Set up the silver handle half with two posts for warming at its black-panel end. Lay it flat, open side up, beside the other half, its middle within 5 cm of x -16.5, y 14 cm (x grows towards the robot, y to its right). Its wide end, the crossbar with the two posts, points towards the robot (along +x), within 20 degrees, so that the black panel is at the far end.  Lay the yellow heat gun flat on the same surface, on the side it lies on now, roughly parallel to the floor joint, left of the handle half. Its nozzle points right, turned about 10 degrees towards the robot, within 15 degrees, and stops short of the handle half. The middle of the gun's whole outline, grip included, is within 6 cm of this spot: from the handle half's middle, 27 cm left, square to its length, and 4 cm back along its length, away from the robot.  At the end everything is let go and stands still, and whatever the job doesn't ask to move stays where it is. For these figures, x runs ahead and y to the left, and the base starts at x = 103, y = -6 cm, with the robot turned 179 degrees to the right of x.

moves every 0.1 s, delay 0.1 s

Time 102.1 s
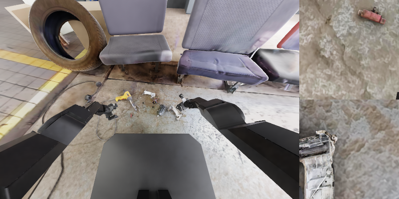C560 R574689343476591535582500557089e584584279 L423687323544588519539501408086e406583270

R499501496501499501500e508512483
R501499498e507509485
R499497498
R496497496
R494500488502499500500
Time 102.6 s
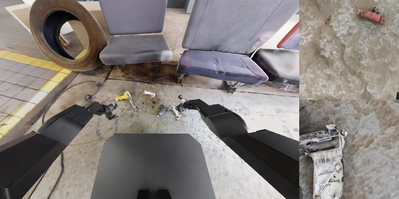C560 R572689338475591534582501558089e587590269 L423687323544588519539501408086e406583270

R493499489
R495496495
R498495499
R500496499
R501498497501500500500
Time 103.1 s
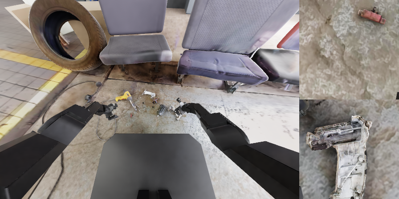C560 R567690333475591534581500559089e588595259 L423687323544588519539501408086e406583270

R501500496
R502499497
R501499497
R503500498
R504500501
